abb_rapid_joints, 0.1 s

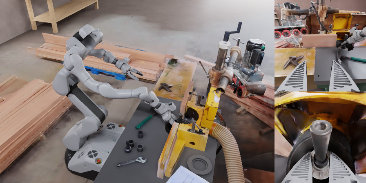R joints -7 -5 -34 -54 38 -45 -17, 774 -47 22, 67 15 -73, 21 -98 0, 58. L joints 124 -2 -14 -162 -9 23 -9, 340 266 190, 91 -4 -42, -4 -100 0, 81. Camera 955 -1459 1288, -29 77 -56, 94 35 0
T_ROB_R: MoveAbsJ [-6.9,-4.7,-34.2,-53.7,37.9,-45.3,-16.7], vmax, fine, tool0;
T_ROB_R: g_MoveTo 57.8;
T_ROB_L: MoveAbsJ [124.2,-2.1,-13.6,-162.4,-8.6,23.1,-9.4], vmax, fine, tool0;
T_ROB_L: g_MoveTo 81.2;

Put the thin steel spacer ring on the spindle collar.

T_ROB_R: MoveAbsJ [-11.4,-7.7,-31.5,-66.4,40.7,-52.1,-21.7], vmax, fine, tool0;
T_ROB_R: g_MoveTo 62.2;
T_ROB_L: MoveAbsJ [110.9,2.2,-26.2,-158.7,-16.4,36.3,-16.3], vmax, fine, tool0;
T_ROB_L: g_MoveTo 84.8;
